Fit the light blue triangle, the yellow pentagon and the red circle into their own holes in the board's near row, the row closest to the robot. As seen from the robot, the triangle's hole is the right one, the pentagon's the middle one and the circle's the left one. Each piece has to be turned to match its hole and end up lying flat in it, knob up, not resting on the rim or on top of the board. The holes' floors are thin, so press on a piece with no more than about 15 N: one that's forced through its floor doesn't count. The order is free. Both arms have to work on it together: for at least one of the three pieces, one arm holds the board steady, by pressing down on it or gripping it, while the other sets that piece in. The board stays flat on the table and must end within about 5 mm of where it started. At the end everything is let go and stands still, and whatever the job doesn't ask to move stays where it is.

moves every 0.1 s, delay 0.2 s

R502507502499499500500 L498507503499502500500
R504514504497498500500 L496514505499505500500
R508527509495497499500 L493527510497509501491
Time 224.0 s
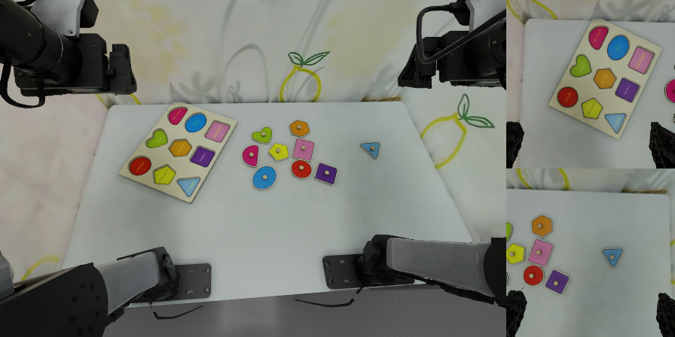C562 R579570332498587550600499505094 L443572325498587549600499506094

R512535513494495499500 L491534515498513501491
R514541517494494499487 L491537519499516501474
R514541518494493499487 L491538522500518501478
R512537519496492499493 L492534523501519501489
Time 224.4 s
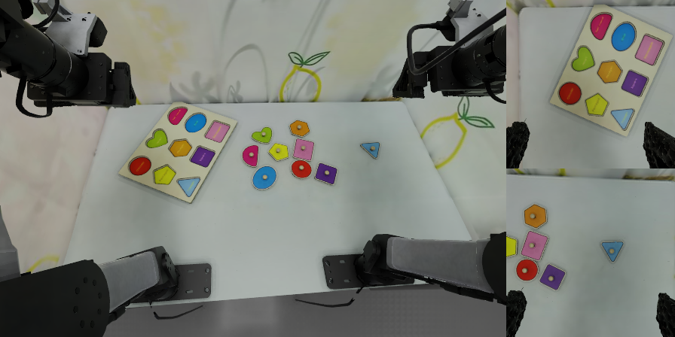C562 R582579333498590543600499505091 L440581326499590543600500501081

R511536519496492499483 L492534523501519500477
R511538519496492500483 L492534523501519500477
R512540518495492500490 L492537522500520500488
R508528514497493500500 L496525517501516500500
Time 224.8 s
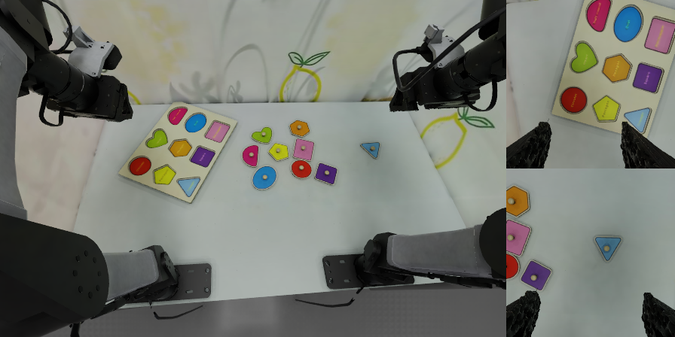C562 R586592337498594535599498510070 L436594331505592539599500487048

R508528513497493500482 L496526516501516500477
R509531513497493500483 L495528516501516500477
R511540514494493501491 L493537517500517499488
R512547513492493501485 L492543517498518499481
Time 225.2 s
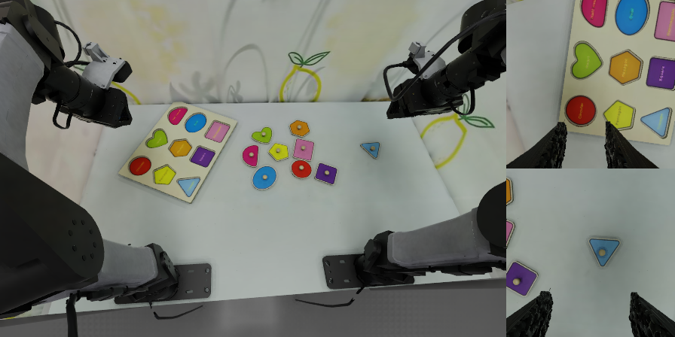C562 R589602341497596529599498515053 L433604335509593536596501473025

R511546513493492500485 L493543516498518499481
R509538510495493500492 L496534514500517499495
R508534507496494499500 L498531511500515498500
R508530506496495499500 L499528508500513498500
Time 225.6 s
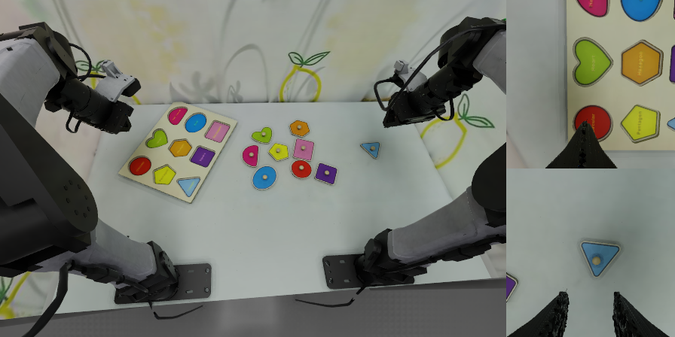C562 R593616345495598521598500521034 L430618339513595529592500460000

R507529503496496499500 L500527507500511498500
R506522501496497499500 L502520504500508497500
R506520498497498499500 L503517502501506497500
R505517498 L503515501501504497500
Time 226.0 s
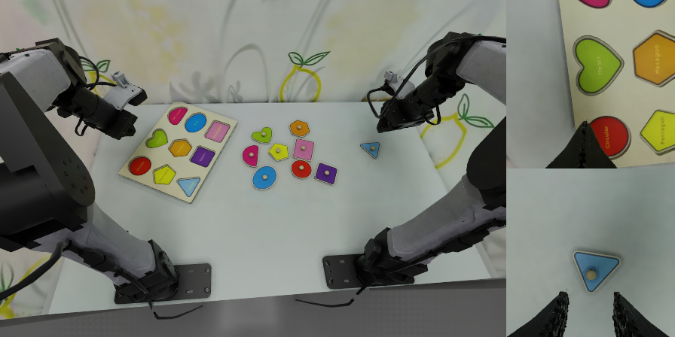C562 R594624347495598518597501525034 L428626342515595527587500450000

R505518497 L504516500500503496500
R504518496497499500500 L504515500500502496500
R504516496 L504513500500502496500
R504516496 L504513499500502496500
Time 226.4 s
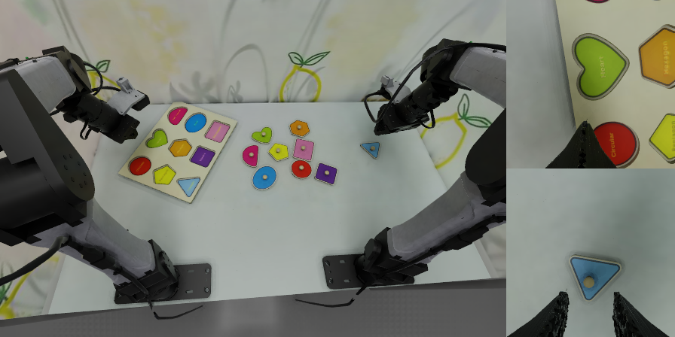C562 R594628348495598518597501525034 L428630342515595527586501448000

R504516496 L504513499500502496500
R504517495 L505514499499502496500
R503514494497499500500 L505511498499502495500
R503510494 L505508498499502496500
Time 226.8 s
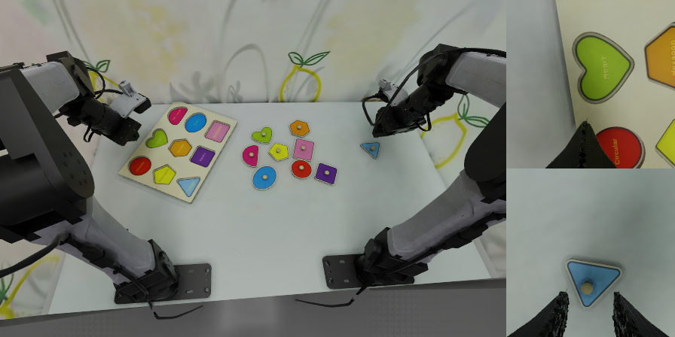C562 R594631348495598518597500525034 L428632343514595527586502448000

R503508495 L506506498500502496500
R503507495 L506505497499502496500
R503507494497499500500 L506505497499502495500
R503507494497499500500 L506504497499502495500
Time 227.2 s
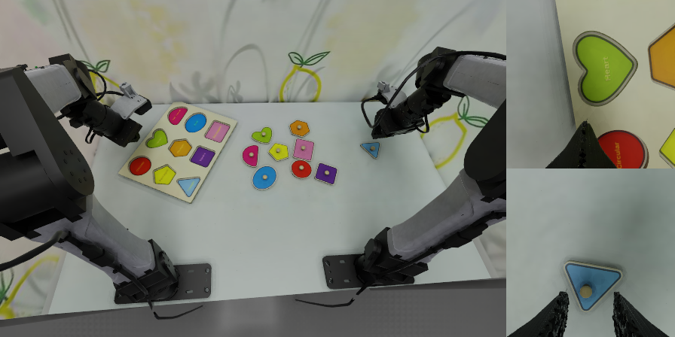C562 R595632349495598518597500526034 L428634343514595527586502448000

R503507494497499500500 L506504497499502496500
R503507493497499500500 L506504497499502496500
R503507493497499500500 L506504497499502496500
R503507493497499500500 L506504497499502496500
R502507493496499500500 L506504497499502496500
R502507493497499500500 L505504497499501496500
R502506494497500500500 L504504497499501496500
R501506494497500500500 L503503497499500497500
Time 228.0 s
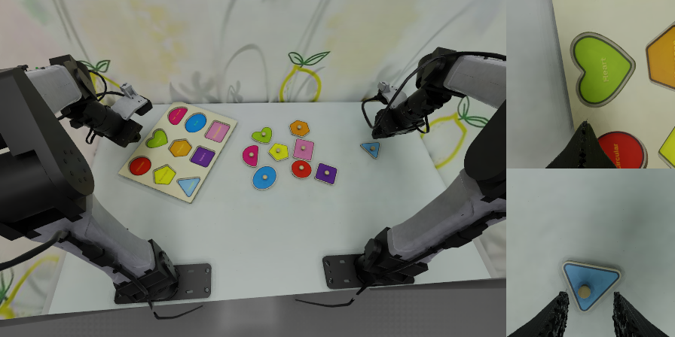C562 R595632349495598518597500526034 L428634343516595528585501447000

R501505495 L502502498
R501505495 L502501498
R501505495 L502501498
R501505496 L502501498
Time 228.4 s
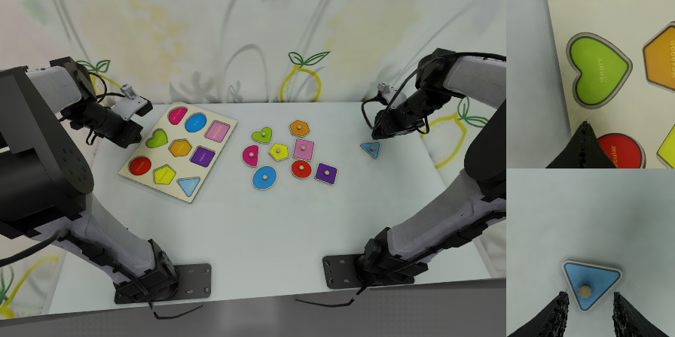C562 R595633348495598518596500526034 L429635343518594528585500447000

R501504496 L502501498
R501503497 L502501498
R501502497 L502501498
R501502497 L502501498
R501502497 L501501498
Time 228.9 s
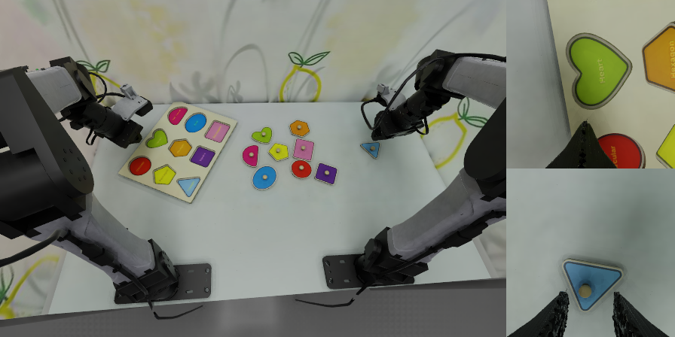C562 R595633348495598517597500526034 L429635343518594528585499447000

R501502497 L501501498
R500502497
R500502498
R499501498
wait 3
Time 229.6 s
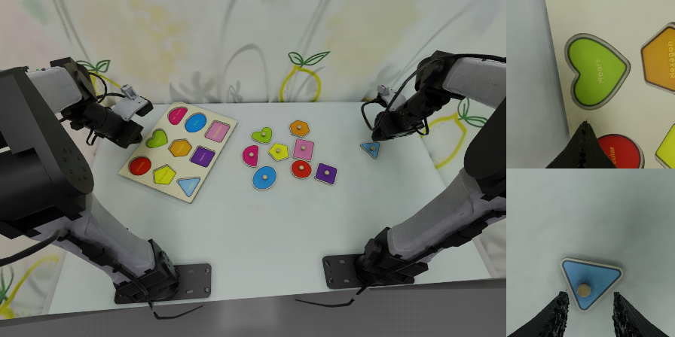C562 R595634347495599516597501526034 L429635343518594528585499447000

R498508495 L499506499
R497515493 L499511498
R498513494 L499510498
R500511500 L498510501
R501508506504500499500 L497508505502501502500
R501510505503500499500 L496508506503501502500
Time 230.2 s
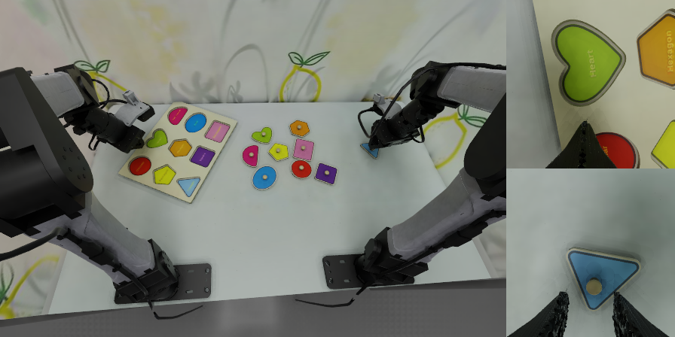C562 R594638344494599512597503526034 L430638340520595524585496448000

R501507505 L497506505503501502500
R501506506 L496506505503501502500
R501505506 L496506506503501502500
R501506505 L496507506503501502500
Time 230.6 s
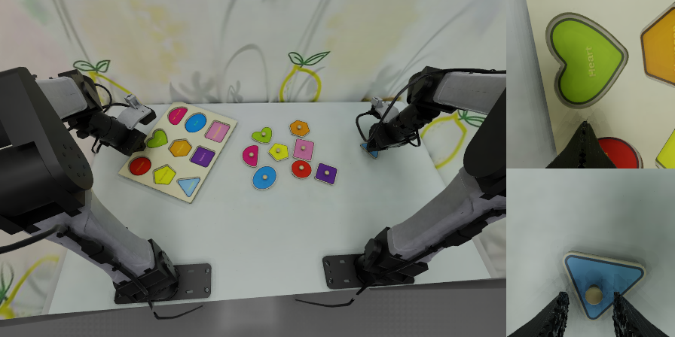C562 R594641344494599513597502526034 L430640340520595524585496447000

R501505504 L497506506503501502500
R501502504 L497506506
R500500504 L496506506503500502500
R500500504 L496506506
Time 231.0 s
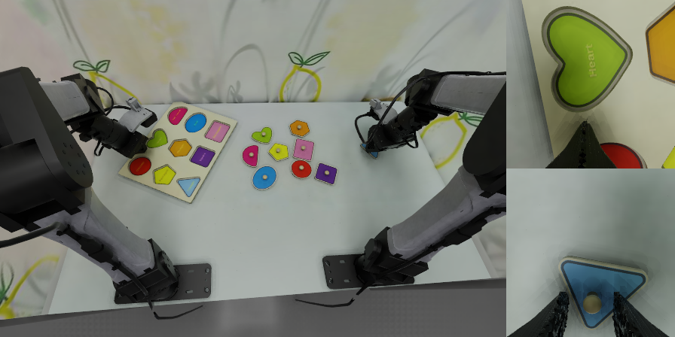C562 R594643344494599514597502526034 L430643340520595525585496447000

R500500504 L497506505
R500500504 L497506504
R500499503 L497506504
R500499503 L497506503
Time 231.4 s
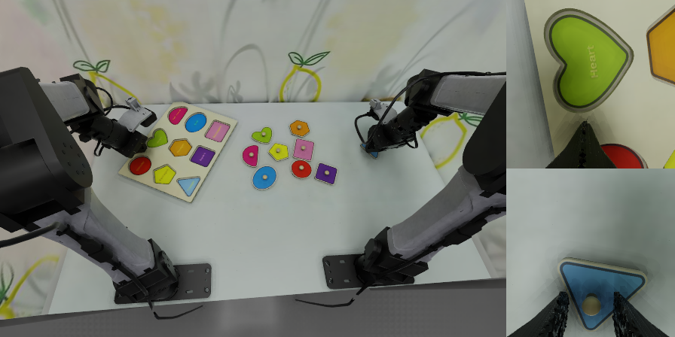C562 R594643344495599514597502526034 L430643340520594526585496447000

R500499503 L497506503
R500499503 L497506503
R500499503 L497506503
R500499503 L497506503
R500500503 L497506503
R500500503 L497506503
L497506503
L497506503
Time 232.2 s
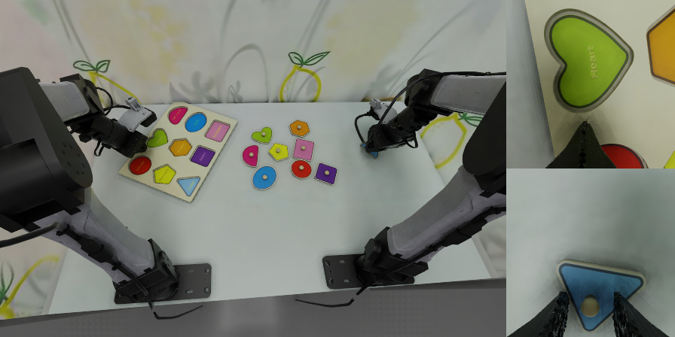C562 R595643345495599515597501526034 L430643340520594526585496447000

L497506503
R499500501501500500466 L497506503
R500500501501500500466 L497506503
R499500500500500500486 L497506503
